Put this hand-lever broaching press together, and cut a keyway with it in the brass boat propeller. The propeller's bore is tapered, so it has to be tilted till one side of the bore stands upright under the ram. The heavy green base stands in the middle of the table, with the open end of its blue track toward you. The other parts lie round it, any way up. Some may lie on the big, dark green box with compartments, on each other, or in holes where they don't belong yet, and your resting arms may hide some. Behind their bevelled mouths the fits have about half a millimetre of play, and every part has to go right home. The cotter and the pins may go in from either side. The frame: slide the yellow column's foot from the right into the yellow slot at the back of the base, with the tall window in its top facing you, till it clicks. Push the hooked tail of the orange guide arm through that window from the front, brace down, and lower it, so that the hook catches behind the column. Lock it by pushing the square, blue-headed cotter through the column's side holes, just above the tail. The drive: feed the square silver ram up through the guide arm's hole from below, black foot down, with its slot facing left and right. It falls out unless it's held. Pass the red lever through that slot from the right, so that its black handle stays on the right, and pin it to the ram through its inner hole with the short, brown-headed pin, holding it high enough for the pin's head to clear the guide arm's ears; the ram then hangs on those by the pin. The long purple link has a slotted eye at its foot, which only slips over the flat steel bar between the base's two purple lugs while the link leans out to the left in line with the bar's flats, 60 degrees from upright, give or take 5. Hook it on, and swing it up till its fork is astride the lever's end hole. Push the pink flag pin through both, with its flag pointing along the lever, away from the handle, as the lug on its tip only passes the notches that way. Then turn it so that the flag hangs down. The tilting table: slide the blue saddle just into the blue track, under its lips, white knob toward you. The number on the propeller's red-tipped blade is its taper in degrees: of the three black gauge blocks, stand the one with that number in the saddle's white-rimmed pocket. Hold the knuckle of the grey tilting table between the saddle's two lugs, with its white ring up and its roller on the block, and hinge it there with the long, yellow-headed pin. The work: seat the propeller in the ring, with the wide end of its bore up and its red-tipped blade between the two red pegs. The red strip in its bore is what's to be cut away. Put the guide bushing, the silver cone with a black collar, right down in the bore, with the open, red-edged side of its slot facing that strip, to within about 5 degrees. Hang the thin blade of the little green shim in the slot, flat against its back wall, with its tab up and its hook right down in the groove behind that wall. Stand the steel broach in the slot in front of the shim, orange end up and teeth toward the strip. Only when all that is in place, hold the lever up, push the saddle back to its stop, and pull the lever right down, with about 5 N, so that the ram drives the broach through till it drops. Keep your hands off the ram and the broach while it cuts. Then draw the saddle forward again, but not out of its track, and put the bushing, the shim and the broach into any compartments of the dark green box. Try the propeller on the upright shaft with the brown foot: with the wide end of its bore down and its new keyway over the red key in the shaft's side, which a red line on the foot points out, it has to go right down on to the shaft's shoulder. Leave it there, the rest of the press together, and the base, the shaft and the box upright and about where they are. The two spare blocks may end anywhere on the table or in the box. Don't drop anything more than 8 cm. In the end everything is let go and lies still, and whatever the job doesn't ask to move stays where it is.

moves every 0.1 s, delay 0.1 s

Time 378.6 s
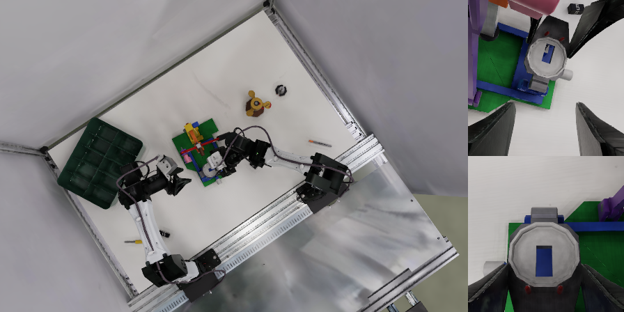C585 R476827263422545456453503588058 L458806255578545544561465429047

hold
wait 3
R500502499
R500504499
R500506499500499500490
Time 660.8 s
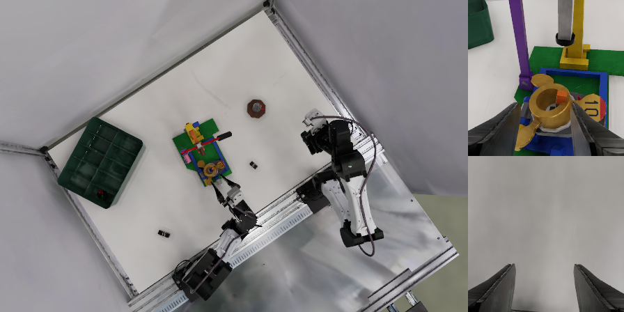C585 R564801295455574550576503565049 L483819256438498578578507562039

L510511504496508503500
L509508505498508502500
L508506504499506501500
L505504503499504500500
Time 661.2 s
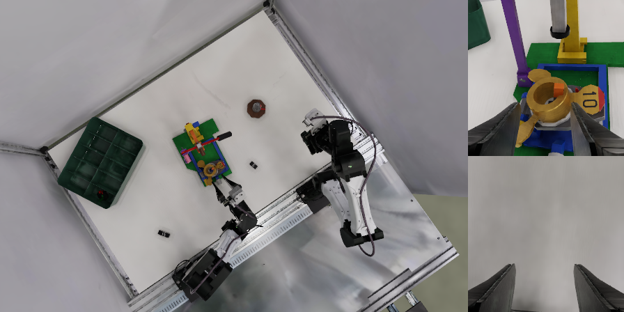C585 R564801295455574550576503565049 L484821256441500581580512558039

L504502503
L502502502
hold
hold
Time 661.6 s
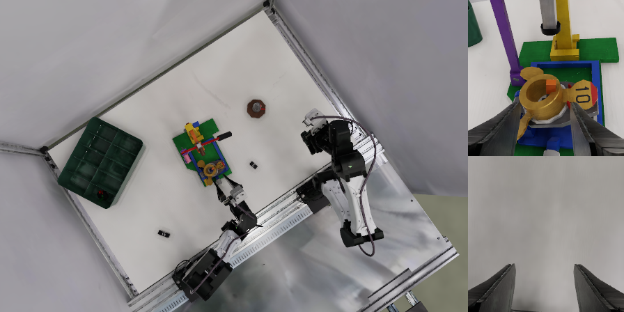C585 R564801295455574550576503565049 L485822256444500583582512555039

hold
L501497505501499500500
L502494511503500499500
L498498517503500500500
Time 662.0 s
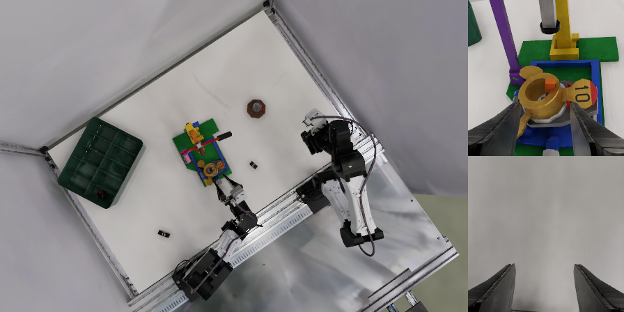C585 R564801295455574550576503565049 L486823256444500583582512555039

L493500521504501500500
L490501519503501500500
L488500516503501500500
L491497513504501499500
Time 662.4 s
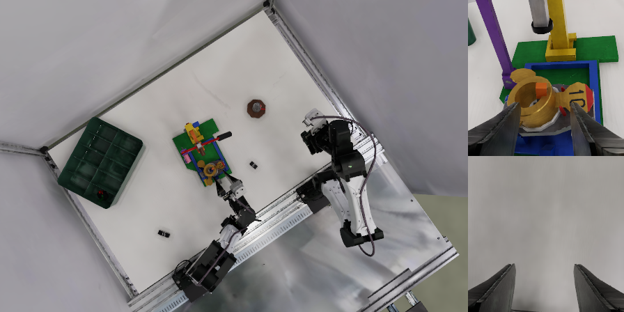C585 R564801295455574550576503565049 L484826261445500583583514555039

L493497511503501499500
L493498509
L493497508
L493498507
